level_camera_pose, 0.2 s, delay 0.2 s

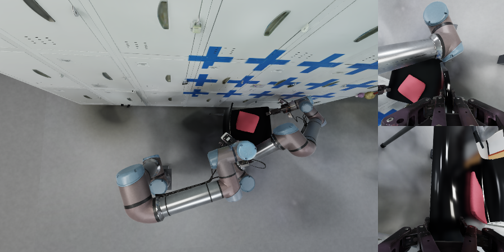R 808 1329 230, -72 65 -24, -66 -75 -4, 58. L 348 937 -37, 18 98 1, -94 18 -28, 14. Camera 1327, 9 99 9, 100 -9 0
R702832307428565476434425496058 L587734241518598501406518472014

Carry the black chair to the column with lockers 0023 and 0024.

R702831307427564476434425496048 L587733241519598501406518472000
